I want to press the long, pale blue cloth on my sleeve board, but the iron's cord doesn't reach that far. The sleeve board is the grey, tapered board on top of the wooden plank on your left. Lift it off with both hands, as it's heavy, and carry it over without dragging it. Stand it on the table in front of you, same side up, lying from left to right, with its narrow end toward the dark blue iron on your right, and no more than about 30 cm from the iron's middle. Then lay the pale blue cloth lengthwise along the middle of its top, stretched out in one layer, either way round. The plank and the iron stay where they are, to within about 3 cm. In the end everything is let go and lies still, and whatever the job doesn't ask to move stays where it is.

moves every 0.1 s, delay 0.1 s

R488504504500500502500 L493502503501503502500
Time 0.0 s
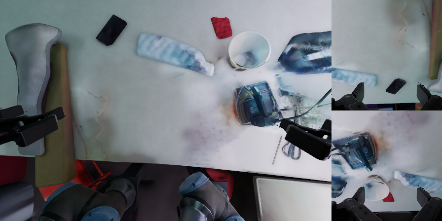C583 R573577252501589546400499504088 L428575259501588548400498506088

R476507508501500503500 L485504506503506503500
R455514515501500506500 L472508511505510506500
R444518518501500507500 L466511513506512507500
R430522522501500509500 L456514517508516510495
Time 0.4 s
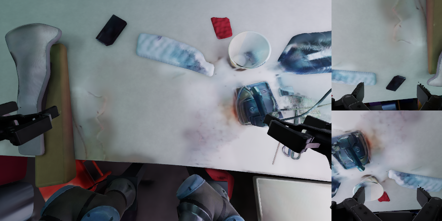C583 R559581257496588547400493504088 L420577262501585552402491516088

R427523523501501510500 L452515519509518511495
R424523525501501511500 L447515521510519512494
R424524525501501511500 L448515521510519512500
R424524525502500510495 L447516521510520512500
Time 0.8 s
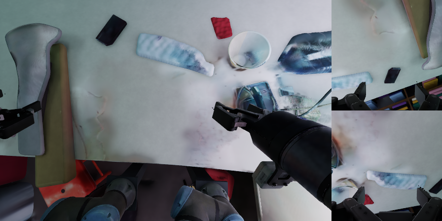C583 R533588265485586549402481505088 L402582269502579562410475536082

R424524524502500510495 L448517520509520512500
R424524524501500510494 L447516520509520512495
R424524524501501510500 L448516520509519511495
R424524524501501510500 L447514521510519512493
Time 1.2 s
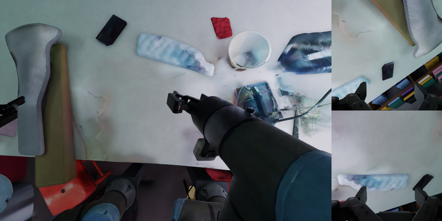C583 R505597274475583550405468504082 L383588276508572569427457553077

R424524524501500510500 L448515521510519511500
R424524524501500510500 L447515521510520512495
R424523525501500510500 L447515521510520512500
R424523524502501510500 L448515521510520512495
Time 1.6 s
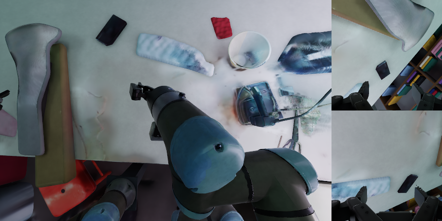C583 R478605283465578552410457504082 L364594284516565575448441562072

R425523524501500510500 L448515520510519512500
R425523524501500510495 L449516520510519511495
R426523524501500510495 L449517520510519512500
R425523524502501510495 L450518521510520511500
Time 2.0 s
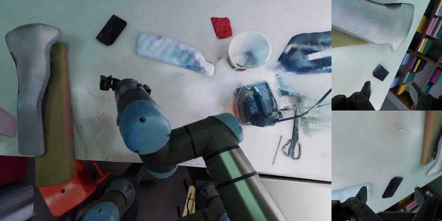C583 R451613291456572553416446504077 L346599291525558577473427563067

R426523523502501510500 L450519520510520512500
R427523523501501510500 L452520520510520512500
R428524522501500509500 L453520520510519512500
R429524522501500509500 L454521521510519512495
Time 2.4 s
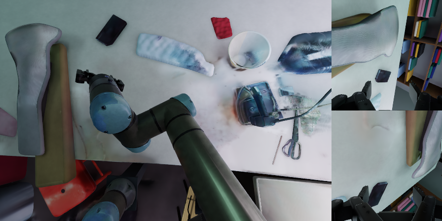C583 R425621299448565555424436503077 L329606298536553577501418557067

R429524522501500509500 L455523520510519511495
R431524521501501509500 L458525520510520512494
R431524520501500508500 L460527520510520511500
R433524519501500508500 L463530520510520512500
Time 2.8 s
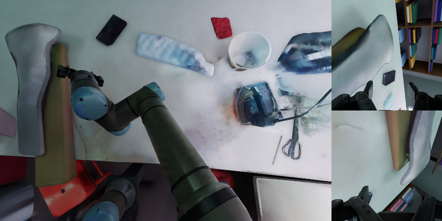C583 R400629307441558556431428502077 L313615306547550573526413543060

R433524519501500508500 L466533520510519511500
R434524518501501508500 L473539521510519512500
R434525518501501508500 L479544521510519512500
R437524517501500507500 L485544520509518511500
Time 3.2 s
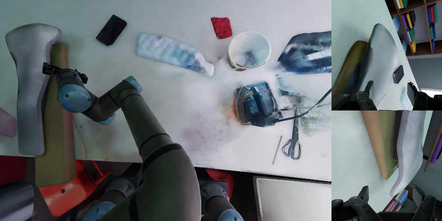C583 R376637314436551557439421502077 L303628313557549566546415523060

R439524516501500507500 L488542518508517510500
R452519512501500505500 L491532514506513507500
R463516509500500504500 L493525511505510506500
R483509505 L497512506502504503500
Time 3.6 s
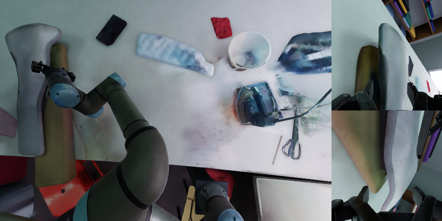C583 R358644319432545558444417500077 L299640318563550560558419507060

R492505502 L499506503
R500503499
hold
hold
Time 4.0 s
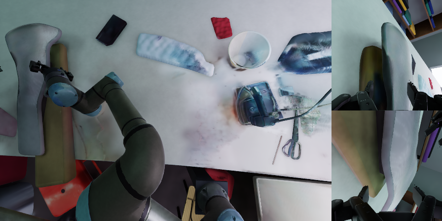C583 R356645319432545558445417501077 L298641319563550559559419506060

hold
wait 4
R499501509501502500500 L502501491498503500500
R498501518502503500500 L505502482496506500500
R498501525503504500500 L508504468493510501500
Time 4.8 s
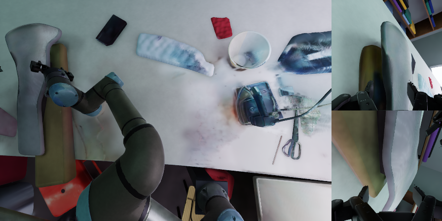C583 R355645322433544560445416501077 L300641316565551556559419506060

R499501526503504500500 L509507461491511501500
R498503526503504500500 L510507456489513501500
R497503524502504500500 L510504456489513501500
R495504518 L510505456489513501500
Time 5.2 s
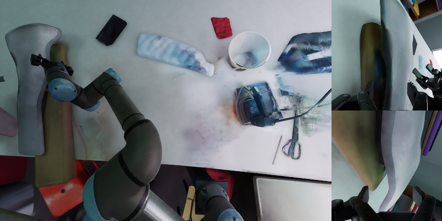C583 R354646330436542564445416500077 L303642302571558539561421506060

R494504515 L511509456489513501500
R493506512 L514512467489514500500
R493506511 L517515478488514500500
R493505509 L519517492490513499500
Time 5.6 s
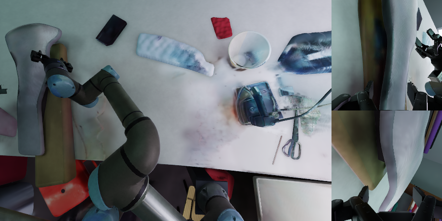C583 R351648335437542565445416501077 L308646290576563518563422507060

R493505509 L518518497491511499500
R492505509 L515515500495506499500
R492505509 L513513501497502499500
R492505509 L511510500
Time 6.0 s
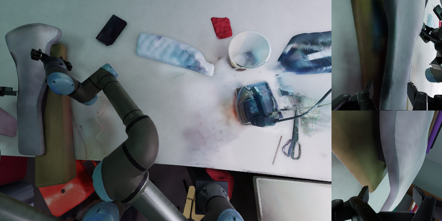C583 R349650338437542565445416501077 L314651289577563505563422507060

R492505509 L510508502
R495504506 L506505501
R498502502 L503502501
R500503499
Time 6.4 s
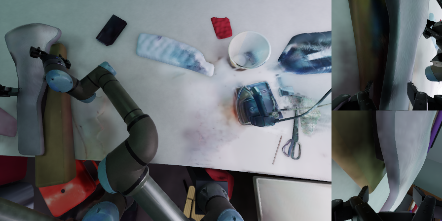C583 R347651340437542565445416501077 L316653289577563506563422507060

R499502499
hold
hold
hold
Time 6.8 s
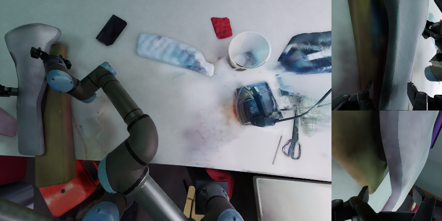C583 R347651340437542565445416501077 L317653289578563506562422507060

hold
R500499499500500500460 L500501499500500500460
R500499499500500500460 L500501499500500500460
R500499499500500500460 L500500500500500500460
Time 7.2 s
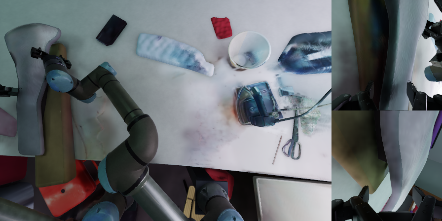C583 R347653340437543565445417501061 L317653289578563505562422507044

R499495500501500501460 L500498500501500500460
R498495499501500501460 L500499500500500500460
R498495499501500501460 L500500500500500500460
R499496499501500500460 L500500500500501501460
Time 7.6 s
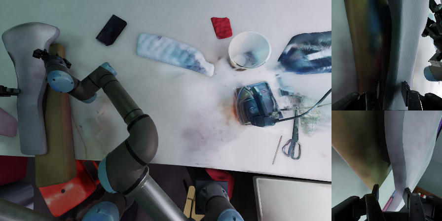C583 R347652340437542565445416501044 L317653289578563506562422507041

R499497500500499500460
R499497500
R499496500
R500496500
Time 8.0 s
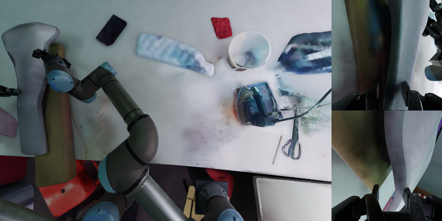C583 R347652340437543565445417501043 L316653289577563506563422507041

R500496500
R500496500
R500496500
R500496500
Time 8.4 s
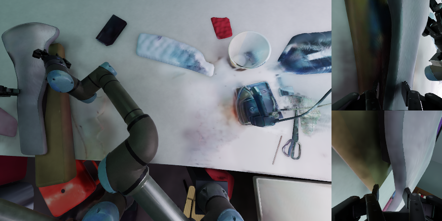C583 R347652340437543565445416501043 L316653289577563505563422507041

R500496500
R500496500
R500496500
R500496500
R500496500
R500496500
R500496500
R499496500
R499496500
R499496500
R500496500
R500496500
R500490500 L501494501
R500484500 L501488501
R500478500 L501482501
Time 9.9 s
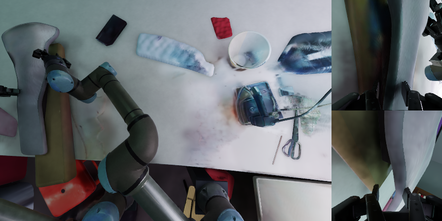C583 R347651340437543565445417501043 L317652289577563505563422507041

R499477500 L500481502
R499478500 L500482502
R499479500 L500483502
R500485499 L501490501
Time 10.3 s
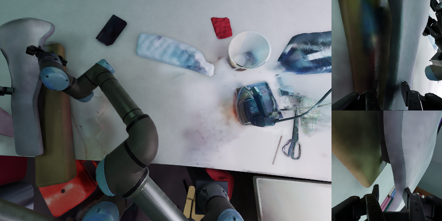C583 R347645340437543565445416501043 L316646289577563505563423507041

R500490499 L501495501
R500495499
R499494500 L500498502
R499494500 L500498502
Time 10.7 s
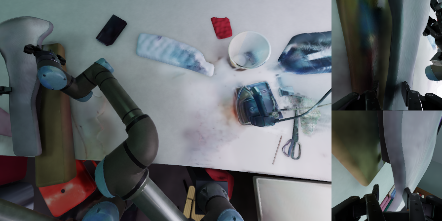C583 R347644340437543564445417501043 L316645289577563505563422507041

R499494500 L500498502
R500497499
R500497499
R500497500
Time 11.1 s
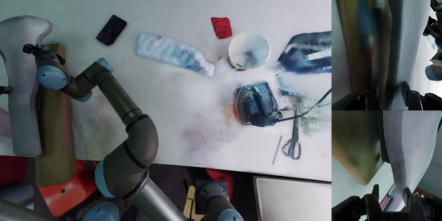C583 R347643340437543565445416501043 L316644289577563505563423506041

R499496500
R499496500
R499498500
hold
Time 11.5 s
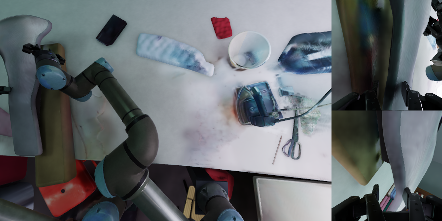C583 R347643340437542565445416501043 L316644289577563505563423506041

hold
hold
hold
R505497501500498500490 L510497501500497499490
R511495504500496500490 L520494501499495499490
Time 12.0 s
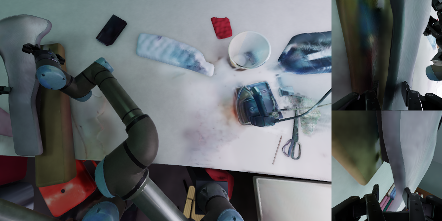C583 R347643340436542564445416501043 L317645289577563505563423507041

R520491507499493500490 L535489501498492499490
R524486509499491500490 L542486503498491500490
R531490510498487499490 L555489502499488500490
R534492511499486499490 L562492502499486500490
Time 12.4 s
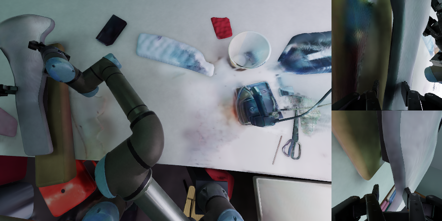C583 R355641343430544557445417497043 L331642289577563512561422516041

R537496511499484500490 L568496502499485499490
R537498510499485500490 L568497503499485499490
R536498509499484500490 L568499503499484499490
R536499507499484499490 L568499503500484500490
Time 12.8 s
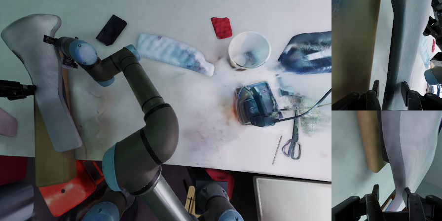C583 R369642348421546541445417488043 L355642289574563526556422529040

R535499505500484500490 L568500503500484500490
R536499504500484500490 L568501503500485500490
R535500502500484501490 L568501503500485499490
R536500500500484500490 L568502503500485499490
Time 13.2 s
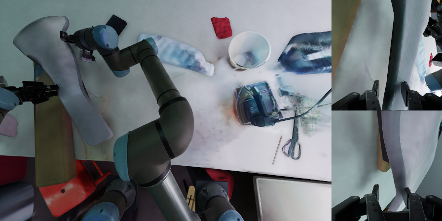C583 R382644350415547525448417479043 L380643290567563539549423540040

R536501498500485500490 L568503503500485500490
R537502497500485500490 L567503503500486500490
R536503495500485501490 L566505503501486500490
R536504494501485501490 L566506502501486500490
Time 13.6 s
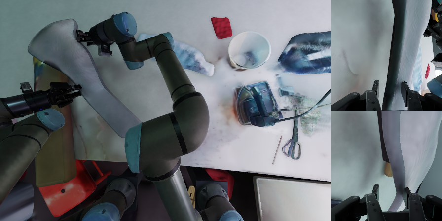C583 R396646350412547509453417470043 L404645290560563550541423548040

R535505492500485501490 L567507502501485500490
R535506491500485500490 L566507503500485500490
R533506489500484500490 L564508503501485500490
R532506487500484500490 L562508503501485501490
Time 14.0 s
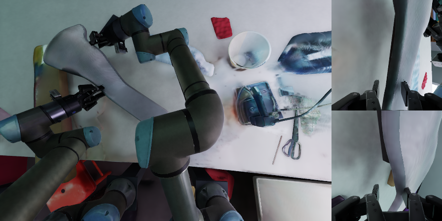C583 R409650348412547492459417462043 L428648290550563560531423555040

R528506485500484501490 L558508502501484501490
R528506483500485501490 L555508502501484500490
R525506482500485501490 L550508501501484500490
R526510479500486500490 L548510499500485500490
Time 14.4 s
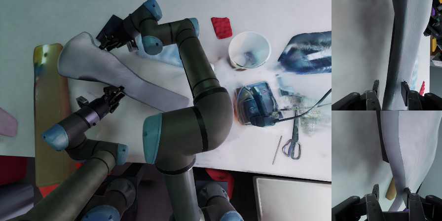C583 R419653342415546475468417454043 L450652290538563568520422560040

R522509478500486499490 L543509499501484501490
R523512472501486500490 L543512495500486500490
R517511473501485499490 L534512495502484501490
R515514466501485500490 L533514492501485500490
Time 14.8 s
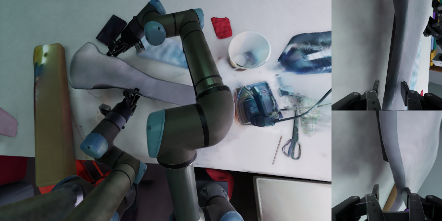C583 R425656334420546461477417449042 L466656288525563574510423562038

R500500500500500500490 L500500500500500500490
R500500500500500500461 L500500500500500500464
R490491523499509501463 L469489508500506501465
R497495512500501500463 L484494504500500500466
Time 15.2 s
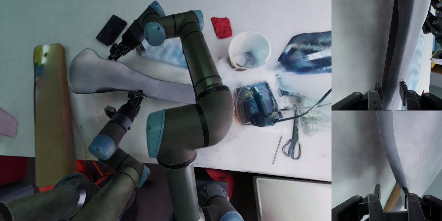C583 R424656336420546462476417449030 L464656288525563573511423563033

R499499504500500500471 L490495504501499500468
R499497508500500499486 L490496504500499500468
R500499504 L494498502500499501470
R500499504 L495498502500500500475
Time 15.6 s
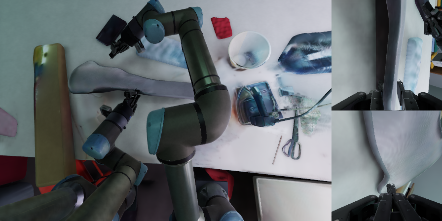C583 R423655338420546462476417449000 L462655289525563574510423563021

R501503499 L494495503500500500480
L500499501500500500481
L500499501500500500481
L500500501501499500481
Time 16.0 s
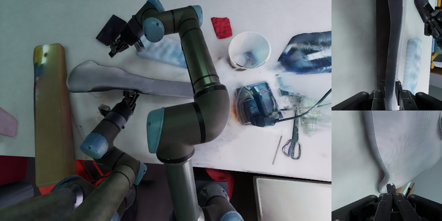C583 R423655338420546462476417449000 L461654289524563574511423563020

hold
hold
hold
hold
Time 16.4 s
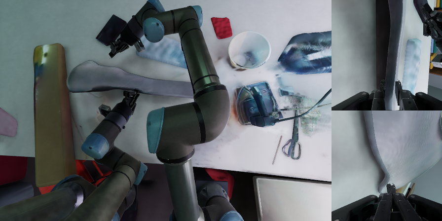C583 R423655338420546462476417449000 L461654290524563574510422562020

R506489501499504501514 L499504498
R510479502498509501506 L498508496502500500490
R518465501497515502516 L498512494
R521460500497518501500 L498515494503500501490
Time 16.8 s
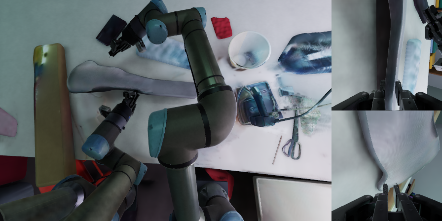C583 R426650338417545468472416454007 L460656289524561576510421561020

R532463495496521502518 L499515494
R539469491495523502511 L499515495503500500490
R547479485495525502514 L499514495
R549484482495525502506 L499515495503500500490
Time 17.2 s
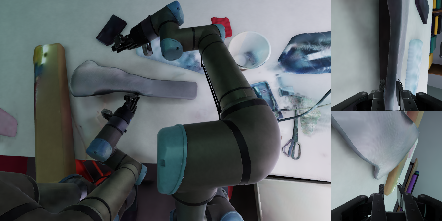C583 R440639336410542490463413468025 L460660287524558578510419558021

R551488480495525502512 L499515495
R551488480495525503507 L500515496503500501490
R550488481495524502512 L500514496502501501490
R550489481495524502506 L500514496503501501490
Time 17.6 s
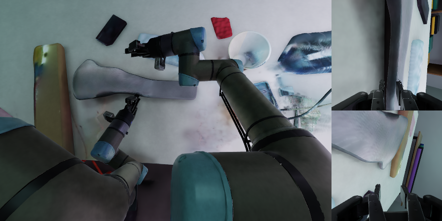C583 R458636328410540516458410486038 L460665286524555580510417554023

R541491485496519502508 L500512497
R532493488497516502500 L500511497502500501490
R515496495498508501500 L500507499
R507497498499503500500 L500505499
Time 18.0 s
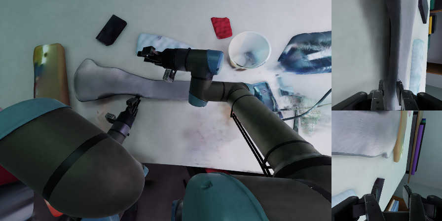C583 R470633324414539533458409499046 L459668285524553581511415552024

R500499500 L500502499
L500502499
L500502499
L500502499
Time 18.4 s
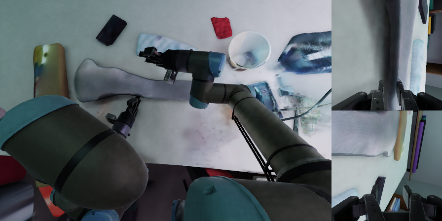C583 R470633324414539533458409498046 L459668285524553581511415552024

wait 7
L500500500499500500514
L501499501499500500512
L498499494499500500512
L496498487500500500505
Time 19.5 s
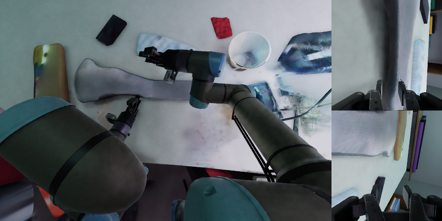C583 R470633324414539533458409498046 L459668285524554581511416553036

L494495480
L494493479498500501500
L500500500500500500500
L500500500
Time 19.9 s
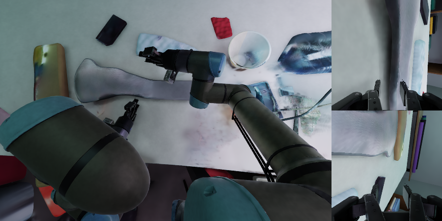C583 R470633324414539533458409498046 L457666279524555580511417554036

L501502503
L498498493
hold
hold
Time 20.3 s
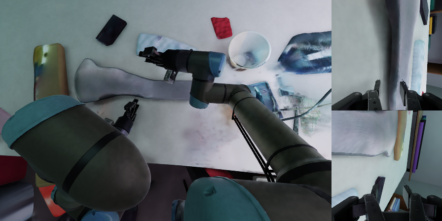C583 R470633324414539533458409498046 L458667280524554581511416553036

L499489497499500501511
L498478495498500501511
R502501492499504500500 L497467496494500504510
R502501492499504500500 L496472498492500505500
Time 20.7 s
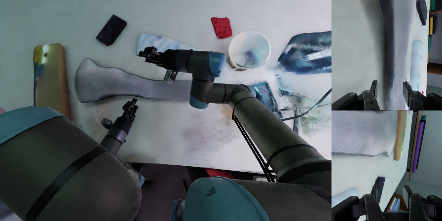C583 R470633323414539533458409499046 L457661278523557579513418556046

R503503486498508501500 L495469501490499507500
R501502493499505501500 L495475500491499506500
R503504482498510501500 L489473509488499508500
R502502488499506500500 L489484508490500506500
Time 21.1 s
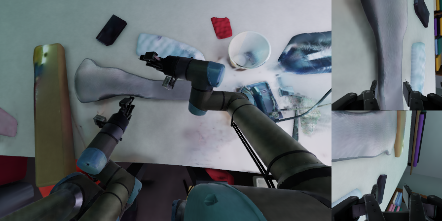C583 R472634320417539540459409503046 L455652278516569571519427566046

R504504477497512501500 L483480517485500509500
R505504475497514501500 L477489525481500511500
R507506464495519502500 L467487540477499515500
R507505465496519502500 L464497543476499515500
